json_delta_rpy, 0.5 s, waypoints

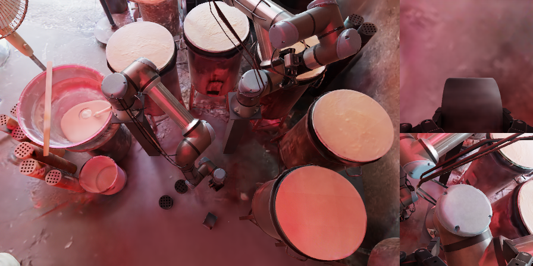R -6 -380 1040, 28 41 -87, 94 5 33, 88. L -292 -184 105, 0 0 -100, 56 -83 0, 75. Camera -571 -51 1834, 37 -1 -93, -3 -100 0

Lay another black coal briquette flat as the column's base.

{"right": {"position": {"x": -0.1, "y": 0.1, "z": 0.1}, "rotation": {"roll": 0.1, "pitch": 0.0, "yaw": 0.0}}, "left": {"position": {"x": -120.8, "y": 17.4, "z": 43.9}, "rotation": {"roll": -22.8, "pitch": -8.1, "yaw": 3.0}, "grip": 0.57}}
